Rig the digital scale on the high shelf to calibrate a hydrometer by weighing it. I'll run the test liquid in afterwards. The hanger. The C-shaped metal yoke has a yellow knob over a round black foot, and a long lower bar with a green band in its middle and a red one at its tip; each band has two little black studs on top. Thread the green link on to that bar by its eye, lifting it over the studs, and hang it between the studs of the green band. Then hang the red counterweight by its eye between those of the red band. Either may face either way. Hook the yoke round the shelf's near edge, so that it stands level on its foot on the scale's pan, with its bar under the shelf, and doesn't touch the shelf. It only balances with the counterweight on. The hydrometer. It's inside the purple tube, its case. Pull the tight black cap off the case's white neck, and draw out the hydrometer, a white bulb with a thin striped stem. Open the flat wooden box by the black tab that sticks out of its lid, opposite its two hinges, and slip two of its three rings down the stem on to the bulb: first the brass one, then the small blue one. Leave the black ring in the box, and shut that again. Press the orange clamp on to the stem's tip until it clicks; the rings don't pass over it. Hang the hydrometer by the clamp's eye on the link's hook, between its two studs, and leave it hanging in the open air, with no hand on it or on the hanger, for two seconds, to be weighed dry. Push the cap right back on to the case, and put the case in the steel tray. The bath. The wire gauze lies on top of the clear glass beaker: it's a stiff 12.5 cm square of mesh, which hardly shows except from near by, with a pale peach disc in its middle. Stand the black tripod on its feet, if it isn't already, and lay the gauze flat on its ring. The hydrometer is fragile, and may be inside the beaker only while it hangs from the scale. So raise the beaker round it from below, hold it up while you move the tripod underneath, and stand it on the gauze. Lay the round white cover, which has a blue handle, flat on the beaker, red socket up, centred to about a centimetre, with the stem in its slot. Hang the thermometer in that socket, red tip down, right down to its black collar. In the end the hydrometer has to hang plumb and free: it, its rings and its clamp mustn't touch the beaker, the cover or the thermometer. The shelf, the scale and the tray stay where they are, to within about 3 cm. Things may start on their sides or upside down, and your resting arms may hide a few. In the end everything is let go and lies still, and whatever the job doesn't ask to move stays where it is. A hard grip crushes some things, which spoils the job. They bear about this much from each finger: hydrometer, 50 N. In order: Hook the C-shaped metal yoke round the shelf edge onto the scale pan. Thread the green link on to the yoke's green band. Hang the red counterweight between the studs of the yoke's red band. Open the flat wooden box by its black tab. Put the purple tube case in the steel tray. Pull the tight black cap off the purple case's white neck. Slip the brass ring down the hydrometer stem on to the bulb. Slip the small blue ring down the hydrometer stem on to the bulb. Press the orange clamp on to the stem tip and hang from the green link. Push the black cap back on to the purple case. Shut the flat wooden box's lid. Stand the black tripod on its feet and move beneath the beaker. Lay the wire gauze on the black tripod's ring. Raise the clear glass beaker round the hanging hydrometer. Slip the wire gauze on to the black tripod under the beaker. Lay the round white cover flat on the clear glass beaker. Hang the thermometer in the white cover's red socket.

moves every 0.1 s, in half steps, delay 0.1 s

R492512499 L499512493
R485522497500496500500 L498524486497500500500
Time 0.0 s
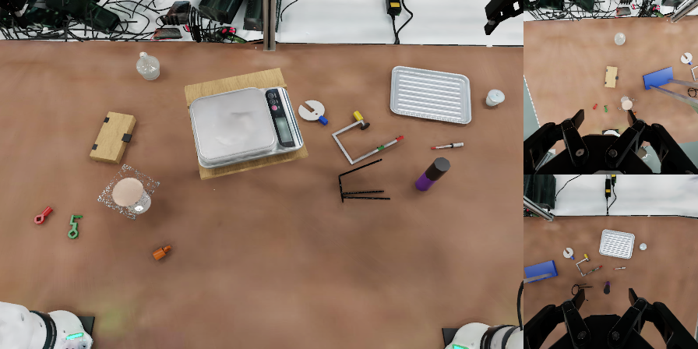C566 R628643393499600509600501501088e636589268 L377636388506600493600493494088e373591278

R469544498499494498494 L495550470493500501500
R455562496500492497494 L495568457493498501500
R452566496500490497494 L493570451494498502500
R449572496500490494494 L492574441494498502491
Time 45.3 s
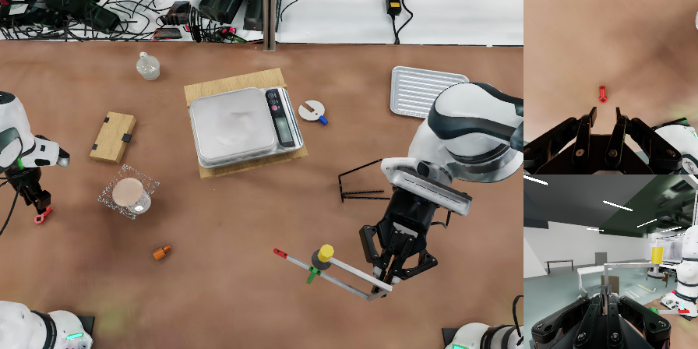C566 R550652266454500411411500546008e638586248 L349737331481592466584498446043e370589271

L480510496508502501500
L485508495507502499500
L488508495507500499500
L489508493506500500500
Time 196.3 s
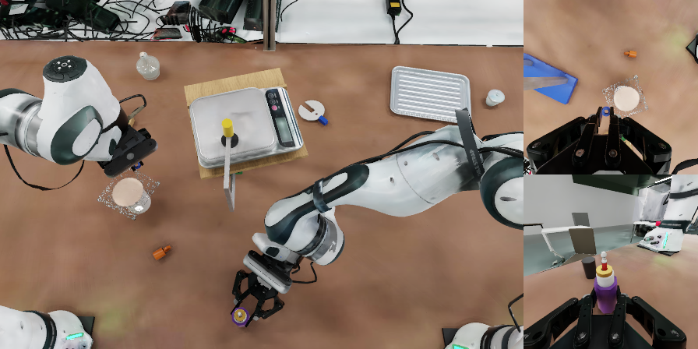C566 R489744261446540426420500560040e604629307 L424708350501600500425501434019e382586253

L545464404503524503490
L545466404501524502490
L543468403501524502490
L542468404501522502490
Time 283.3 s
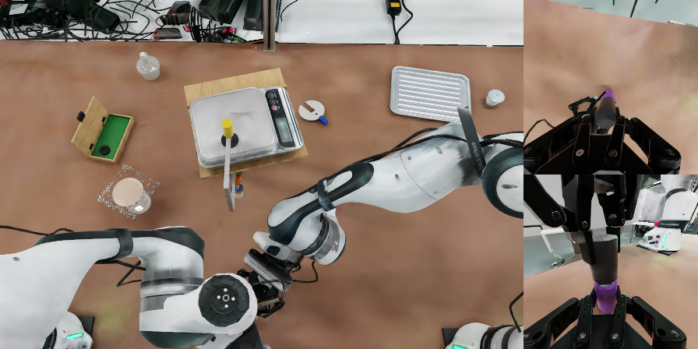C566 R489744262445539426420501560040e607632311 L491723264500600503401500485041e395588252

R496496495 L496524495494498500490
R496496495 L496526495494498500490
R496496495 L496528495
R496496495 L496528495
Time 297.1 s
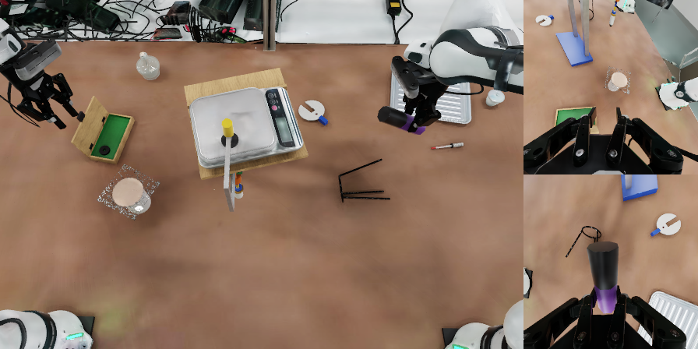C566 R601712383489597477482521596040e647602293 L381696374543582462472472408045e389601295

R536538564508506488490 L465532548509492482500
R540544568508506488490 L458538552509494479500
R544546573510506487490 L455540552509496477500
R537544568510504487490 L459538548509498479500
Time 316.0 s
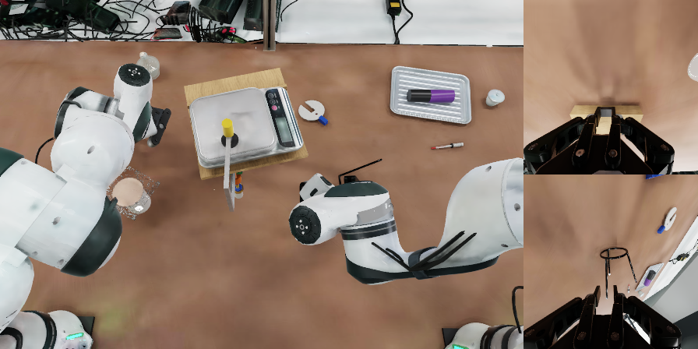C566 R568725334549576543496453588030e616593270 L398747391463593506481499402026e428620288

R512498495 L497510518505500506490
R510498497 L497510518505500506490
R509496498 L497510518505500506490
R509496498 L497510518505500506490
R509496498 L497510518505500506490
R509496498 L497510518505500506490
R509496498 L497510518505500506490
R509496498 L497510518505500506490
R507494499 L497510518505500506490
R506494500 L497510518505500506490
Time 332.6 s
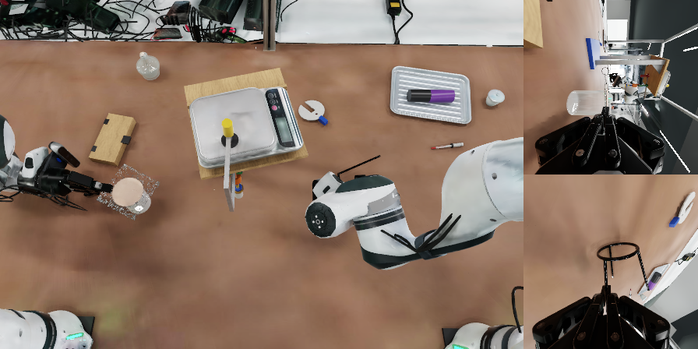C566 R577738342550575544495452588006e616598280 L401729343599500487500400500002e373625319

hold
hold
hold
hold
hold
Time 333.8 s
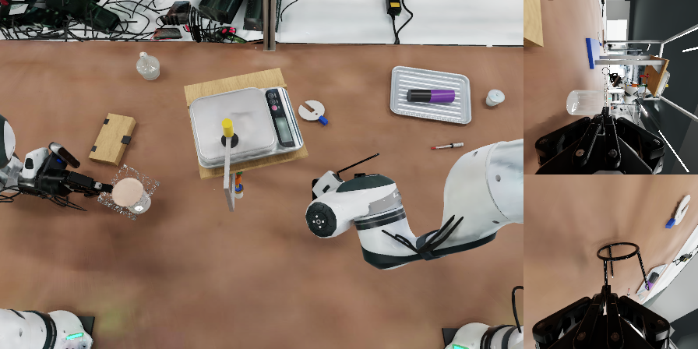C566 R577735343549575545493452587006e616596278 L401730343599500488500400500002e373625319

R491448474480498517495
R486454468473494523495 L498490501
R483458465469490529495 L500482500
R479466463466488531495 L500460500
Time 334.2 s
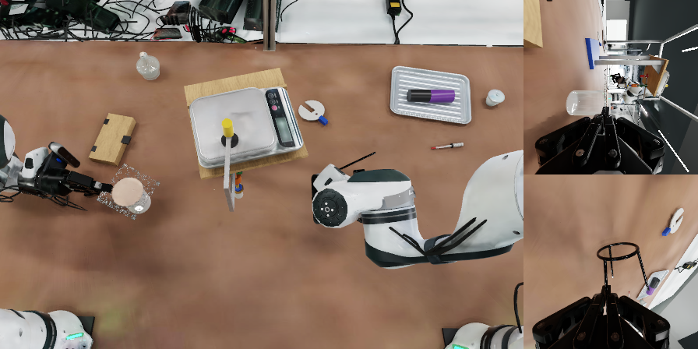C566 R573729340540583539493460591006e620592269 L401729343599499488499400500002e373625319

R477472464466488534495 L499440498
R476476465467488536495 L509418489500504503498
R473478468467488536495 L519402476501508504498
R474482470469488537495 L539404453500514506498
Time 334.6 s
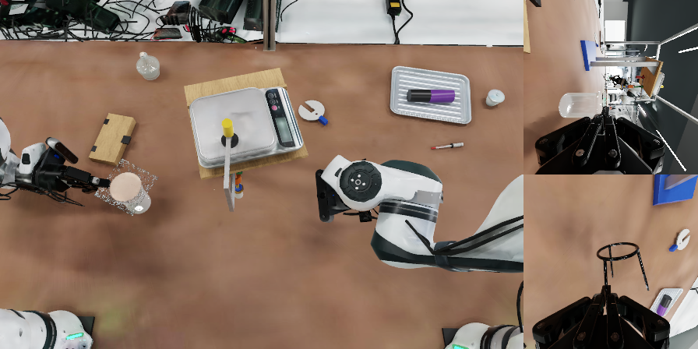C566 R568725335522594526490476597006e623588257 L401723345599498488498400500002e373622317

R472484474470490536495 L556410434500520506498
R480488483479494528495 L555434435500518506498
R479492481478494527495 L561448430501518507498
R471494475475492529495 L563460426502520509498
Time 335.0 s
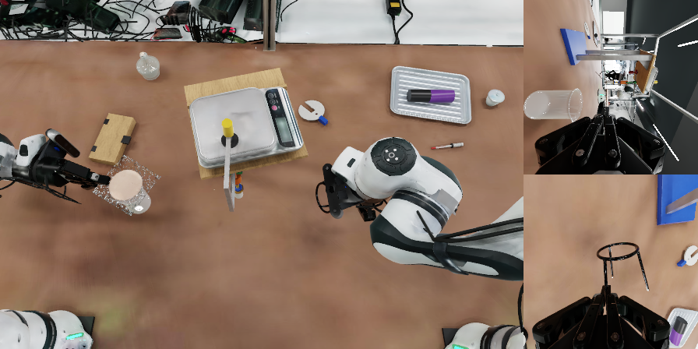C566 R565722331506599513486488598006e625587251 L407711340598496481496400500002e376613310

R471496475476492528495 L552470432501518510498
R468496475478492529495 L558470429501518510498
R467496473476492531495 L562470428501518510498
R469498473479494528495 L556474434502516509498
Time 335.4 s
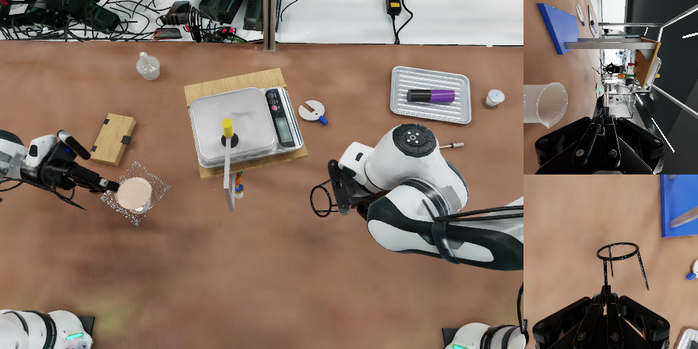C566 R561722328492600502482496598006e626587250 L416707333596496473496400501002e379607304

R469498473478492527495 L564476430502518509498
R466500469475492529495 L570478428502518509498
R467502468475492526495 L562484434502516509498
R463504466474492528495 L569486433504516507498
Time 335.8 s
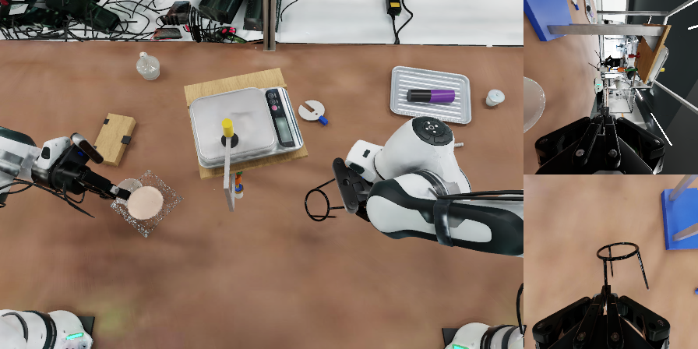C566 R558721326479598494476501597006e626587251 L425703327594497467497400501002e382603299

R457506465472490532495 L575488434504514507498
R457506468474492528495 L567490443502510506498e496464446
R451512468472490532495 L574492445502508506498e496466446
R446516467469490534495 L580492445502506506498
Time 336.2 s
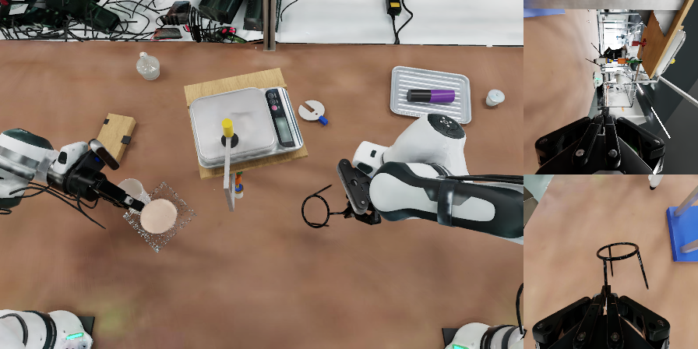C566 R556721322469594485471505595006e627587251 L433702320592497460498400501002e384600295

R446516470471490530495 L565492455502504506498
R441520471469490534495 L570494453502502506498
R434520472467490536495 L576498451502502506498
R436516478470492533495 L567500456502500506498
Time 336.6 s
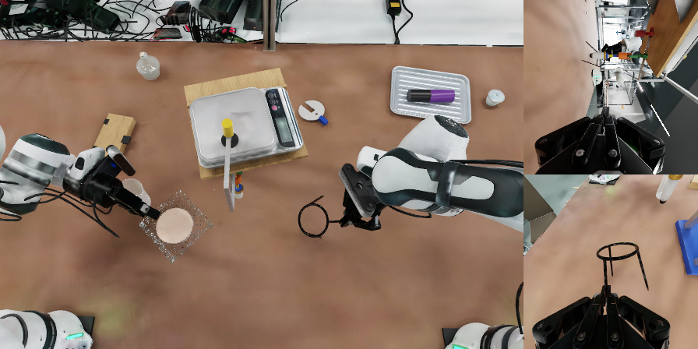C566 R553723316458587473462510592006e626588255 L445702314590497457497400502002e385598291

R435520476469490534495 L575502452504500507498
R430522473467490539495 L578504452504498507498
R436518478470492536495 L569502457504498507498
R436522478470492536495 L573504453502498506498
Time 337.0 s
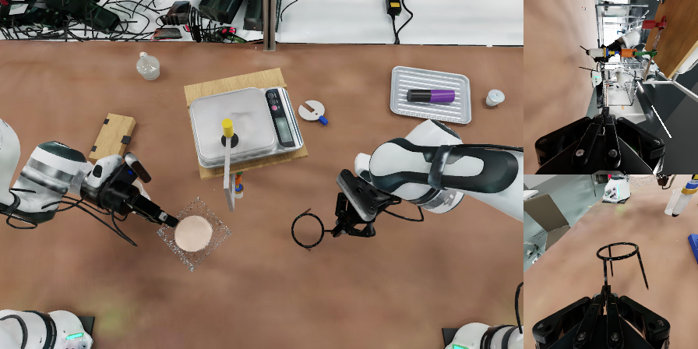C566 R548725310451579463455514588006e625589261 L454702310590497457498400502002e388597289

R435524476469492537495 L577506455502496506498
R438520479472494535495 L567506461502496506498
R436522478472494535495 L573510459504494507498
R435524476472494535495 L577510461505490506498
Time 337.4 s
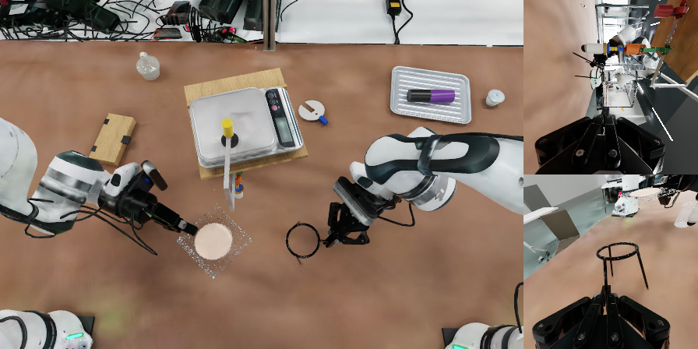C566 R543729304444567451446516583006e623592272 L467703305591497459498400502002e392597286

R439518481473494531495 L567510464505490506498
R438520479473496531495 L570510462505488506498
R434522478473496531495e474560593 L574512463507486505498
R440516482476498528495e477554580 L556510468507488505498
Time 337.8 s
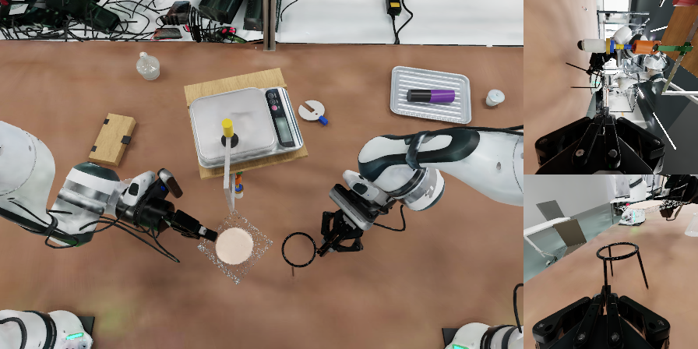C566 R539732299441556443440516578006e621596281 L479705303594497465498400503002e395597284

R443516486478498524495 L558512466508488506498
R448516489480500520495 L552514472508486506498
R450514490482502518495 L546512474510486505498
R454512492483502517495 L542512472510488505498
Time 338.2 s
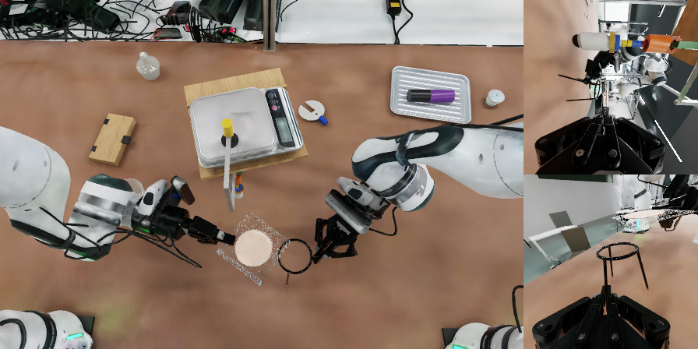C566 R535734295439548437435515575006e620601287 L489706301596497472498400504002e399597282

R458510497485502516495 L533512474510490505498
R459508498485504513495 L527512477508490503498
R462506501486504512495 L520512480507492505498
R463504503486504512495 L516514479508494506498
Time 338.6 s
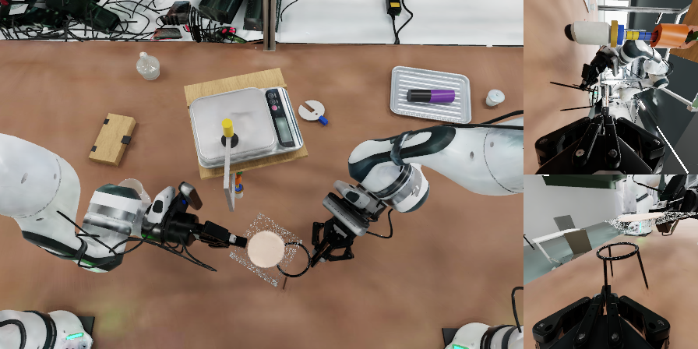C566 R534736293438544435434515573006e619603290 L495706300597497478498400504002e401597281

R464502501486504512495 L514514480508494506498
R464502501488504510495 L514514480508494506498
R466504503487506509495 L513514478508496506498
R467504502487506509495 L510514478508498506498
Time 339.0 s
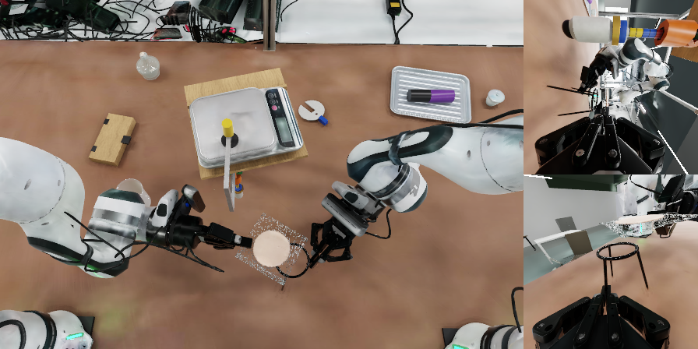C566 R533736293438543434433514573006e619604291 L498707300598497481498400504002e402597280

R467504502487506509495 L506512479510498505498
R467502504488506508495 L503512482510498505498
R467502504489506509495 L500512482508500506498
R468500506489506509495 L499514480507500505498
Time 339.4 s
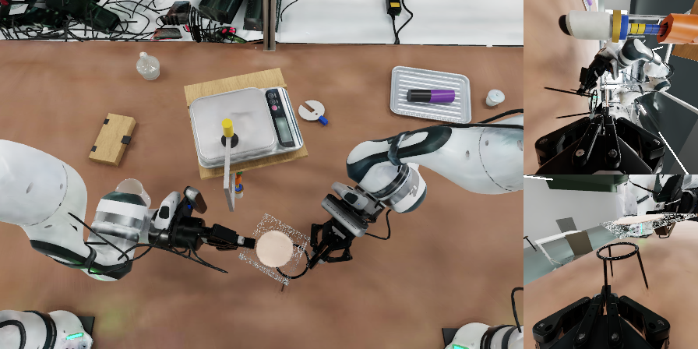C566 R533736292438542434433515573006e618604292 L499707300599497483498400503002e402597279

R468502506489506509495 L499512480507500505498
R468502506488506508495 L499512480507502505498
R468502506488506508495 L499512480507502505498
R467502504488506508495 L499512480507502505498
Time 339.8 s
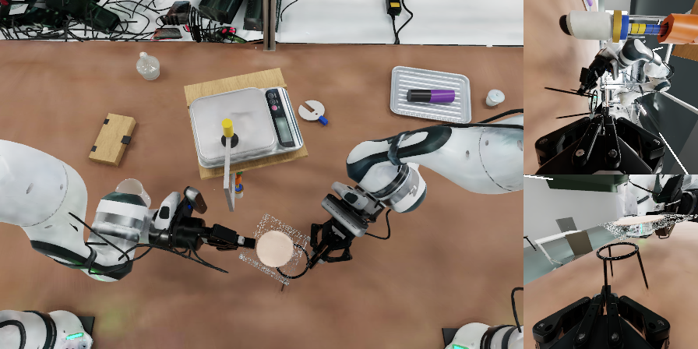C566 R533736292438542434433514573006e618604292 L499707300599497484498400503002e403597279

R467502504488506508495 L499512480507502505498
R469502503488506508495 L499512480507502505498
R470502505488506508495 L499512480507502505498
R470502505488506508495 L499510483507502505498
R470502505488506508495 L498506488505500503498
R470502505488506508495 L496502495
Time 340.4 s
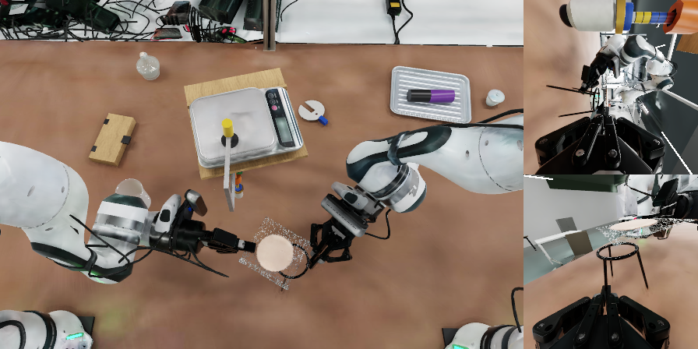C566 R533736292438542434433514572006e618605292 L500708298598499482500400501002e403597279

R470502505488506508495 L496498501
R473504505490506506495 L496498501
R481506503493504504495 L497496503
R491506502 L497496503
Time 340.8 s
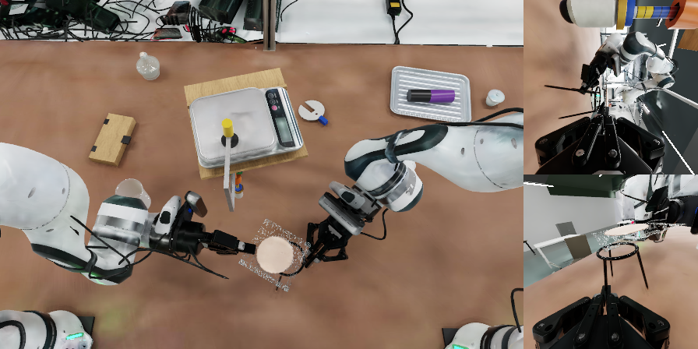C566 R530736293436539434434515573006e618606294 L500709297598500482500400501002e403597279

R496502501e506506510 L497496503
Re507502505 L497496503
L497496503
R500496500 L497496503
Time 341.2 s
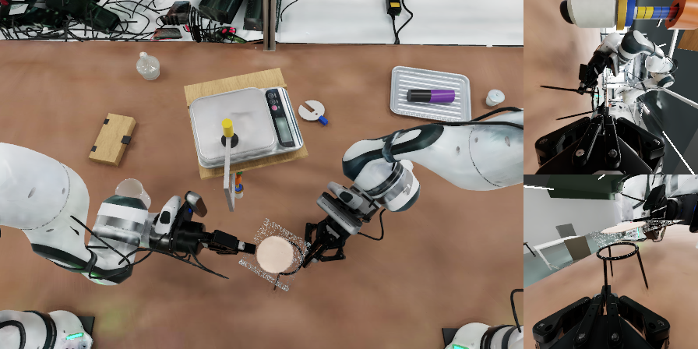C566 R529737293435537434434516573006e617608296 L499709297598500483500400501002e403597279

R502496499 L497496500
R502496499 L497494500
L497494500
L497494500
L497494500
L497494500
R504500499 L497494500
R505504496 L498496501
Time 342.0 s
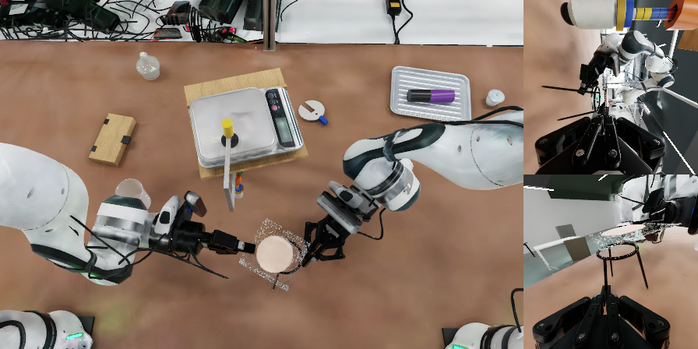C566 R528736294434536434434515574006e618608296 L499709298599500483500400500002e403597278

R503504495
R505504493
R505504496
R505504496
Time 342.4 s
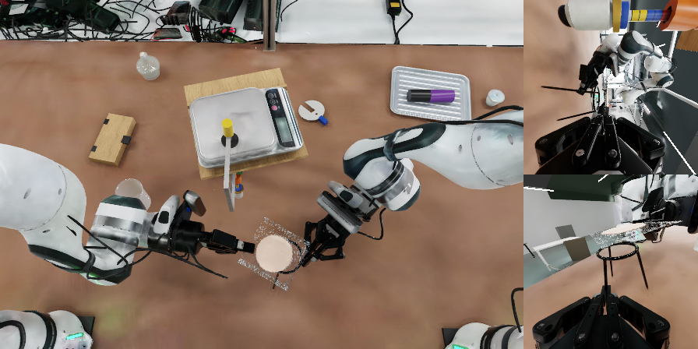C566 R528736294434536434435516574006e618608296 L499708298599500483500400500002e402596278

R505504496
R505504496
R505504496
R505504496
R505502496
R505502496
R505502496
R503500497
hold
R503502497 L503504500
R503504497 L504506499
R503508497 L512514498
R503512497 L517520499
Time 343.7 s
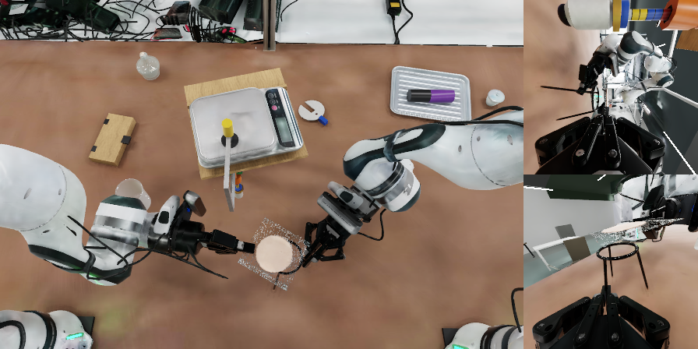C566 R529737293434537434435516574006e618608296 L499708297599500483500400500002e403596278

R502514499 L524528498
R502518499 L531534500
R500518500 L536540499
R500518500 L538542499
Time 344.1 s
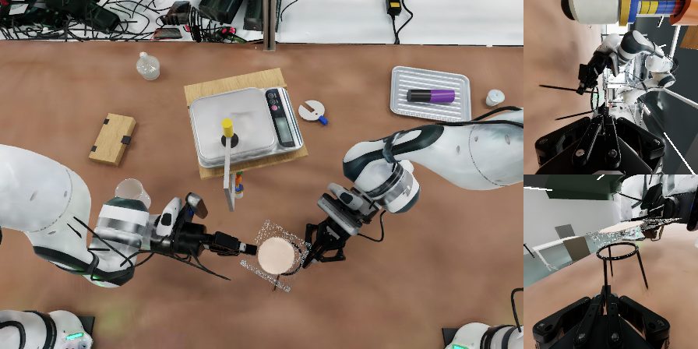C566 R529738293434537434435517574006e618609297 L501710297599501483501400501002e404597278

R500514503 L534540500
R498512504e504516517 L531538500
R497508505e506514516 L524534500
R497504505501496504495 L518528503
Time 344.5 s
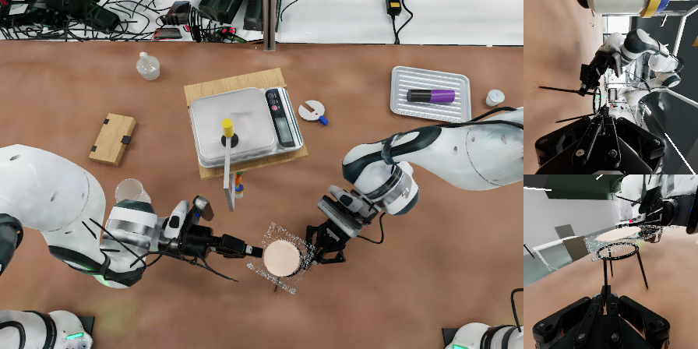C566 R529740292434537434436518574006e618610298 L504715296599502483502400501002e408600280

R500502506501496504495 L514526501
R501502507501496504495 L513522502
R499502508501496504495 L511520501
R498502507503496503495 L511518501
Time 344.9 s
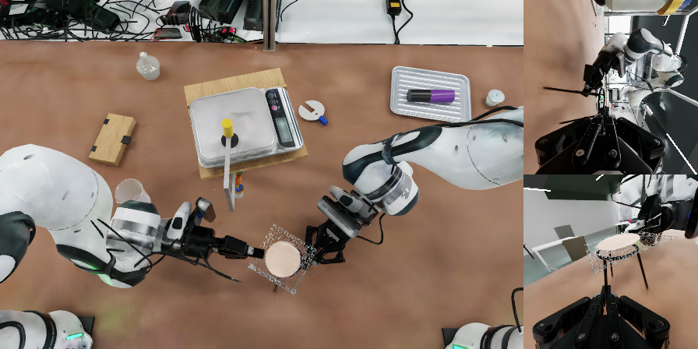C566 R529741292434537435436518575006e619610299 L504718297598503483503400501002e411602282

R498502507503496503495 L511516501500500494498
R497500505503494503495 L511512501500500494498
R498500507503496503495 L511508501502500493498
R498500507503496503495 L511506501502500493498
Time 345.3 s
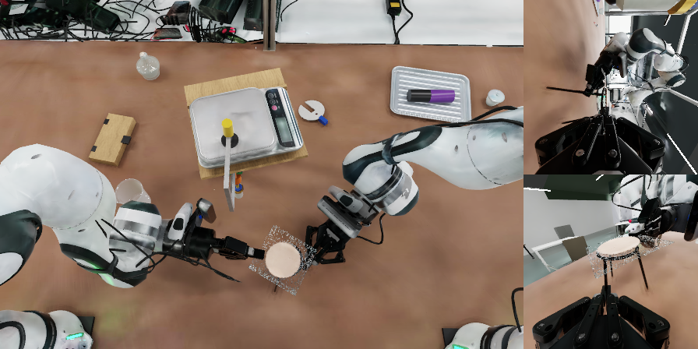C566 R529741292434537435436518575006e619610299 L505719297598503483503400501002e412603283

R497500505503496503495 L510506499502500493498
R497500505503496503495 L510506499500500494498
R497500505503496503495 L510506499
R498500507503496503495 L508506501
R498500507501496504495 L508506501
R498500507 L508506501
